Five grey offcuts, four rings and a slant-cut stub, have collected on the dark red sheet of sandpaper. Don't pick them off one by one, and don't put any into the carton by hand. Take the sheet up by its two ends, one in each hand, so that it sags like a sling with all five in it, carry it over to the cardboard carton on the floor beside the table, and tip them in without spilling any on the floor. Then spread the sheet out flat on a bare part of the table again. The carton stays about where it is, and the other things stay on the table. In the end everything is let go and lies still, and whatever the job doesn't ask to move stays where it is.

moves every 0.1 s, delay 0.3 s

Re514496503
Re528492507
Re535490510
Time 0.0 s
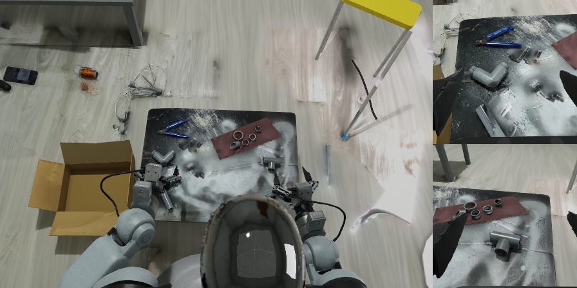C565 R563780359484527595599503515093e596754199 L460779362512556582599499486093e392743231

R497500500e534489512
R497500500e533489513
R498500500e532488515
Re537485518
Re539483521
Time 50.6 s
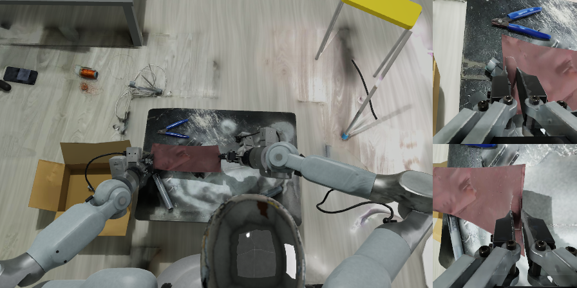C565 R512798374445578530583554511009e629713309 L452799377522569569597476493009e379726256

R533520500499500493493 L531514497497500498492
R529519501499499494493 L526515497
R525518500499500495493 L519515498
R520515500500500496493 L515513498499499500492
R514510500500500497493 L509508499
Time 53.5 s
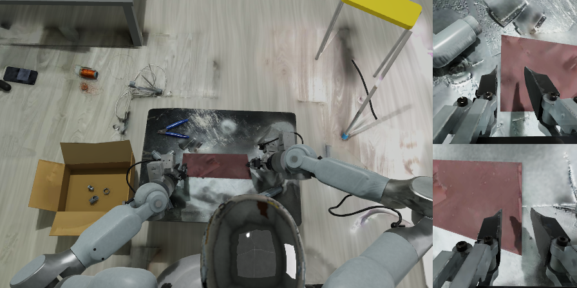C565 R536811373460587527592539511052e635708303 L472810373522573564596473497051e389743261

R507464492501499501523 L492465492500501500524
R503479495501499501510 L496480495500500500511
R501492499 L500491499
hold
Re499496502
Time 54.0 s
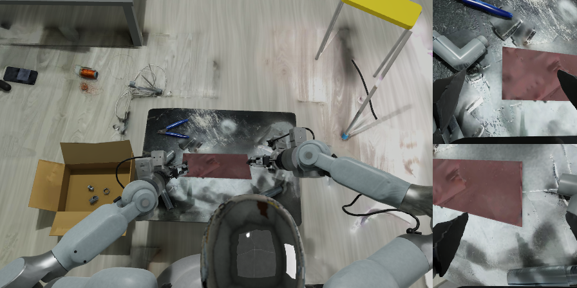C565 R540797369459587528591539512092e639703298 L468795370523573564596473497091e384736259

Re499496502
hold
hold
hold
hold
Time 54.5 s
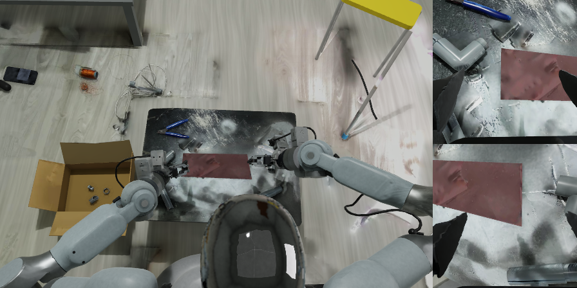C565 R540797369459587528591539512092e640701297 L468795370523573564596473497091e384735259

hold
hold
hold
hold
hold
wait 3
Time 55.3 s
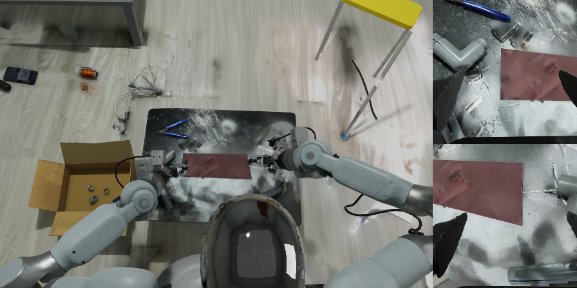C565 R540797369459587528591539512092e640701297 L468795370523573564596473497091e384735259

hold
hold
hold
hold
hold
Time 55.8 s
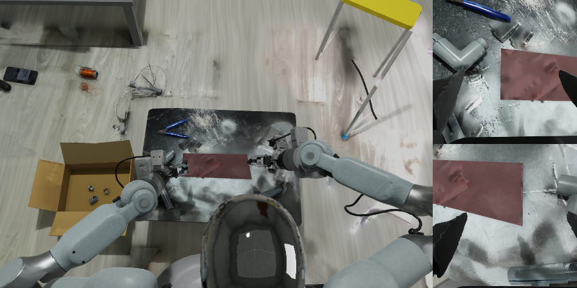C565 R540797369459587528591539512092e640701297 L468795370523573564596473497091e384735259

done
